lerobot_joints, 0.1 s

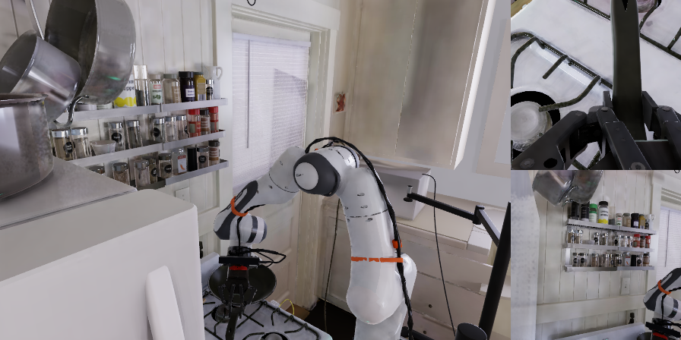R joints -5 19 1 -127 35 111 27, 419 102 84, -40 58 -71, 82 57 0, 32. Camera -179 746 837, 60 -75 -28, -78 -62 0
{"j1.pos": -4.6, "j2.pos": 19.3, "j3.pos": 0.8, "j4.pos": -127.1, "j5.pos": 35.0, "j6.pos": 111.0, "j7.pos": 27.4, "grip.pos": 36}

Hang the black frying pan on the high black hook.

{"j1.pos": -5.1, "j2.pos": 17.1, "j3.pos": 0.3, "j4.pos": -127.1, "j5.pos": 34.7, "j6.pos": 108.2, "j7.pos": 28.4, "grip.pos": 0}
